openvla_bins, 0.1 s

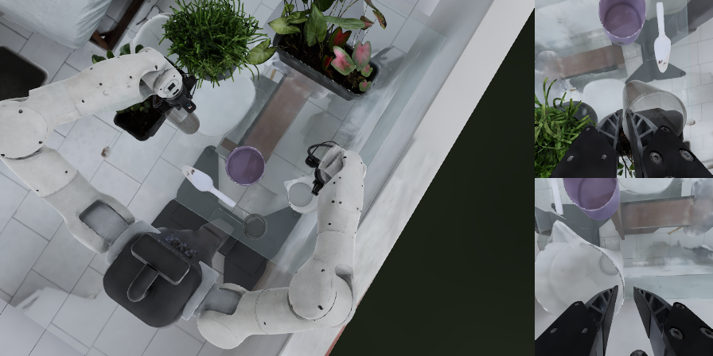R 186 4 967, -4 12 99, 58 -81 12, 23. L -271 -246 944, -1 7 100, -71 70 -5, 4. Camera 1191, 0 -7 -100

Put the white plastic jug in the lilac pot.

128 128 130 128 128 128 77 128 128 128 128 128 128 0
